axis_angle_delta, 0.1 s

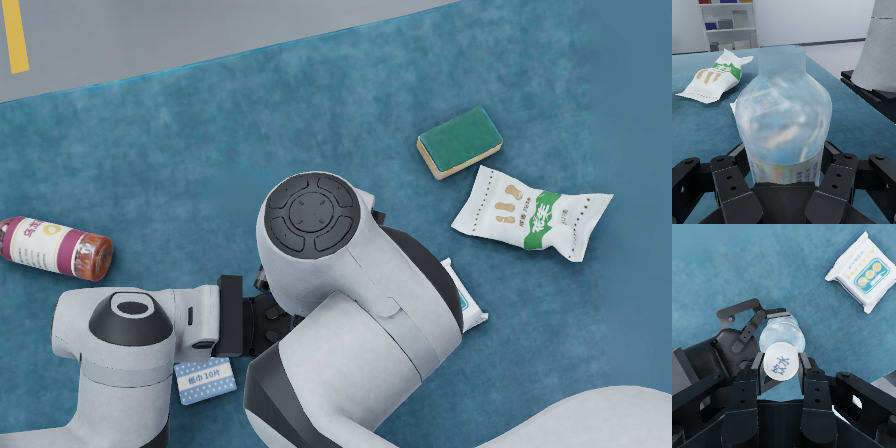R 313 -28 196, 1 1 -100, -59 -81 -1, 29. L 311 -38 68, -26 -91 -33, -96 27 0, 50. Camera 140 8 1010, 31 -10 -95, -31 -95 0

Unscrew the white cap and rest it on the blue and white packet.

right position: 0.0 0.0 0.0; rotation: -0.27 0.49 0.83 0.2; gripper: 0.0
left position: -0.3 0.2 -0.1; rotation: 0.99 -0.07 -0.09 0.5; gripper: 8.5
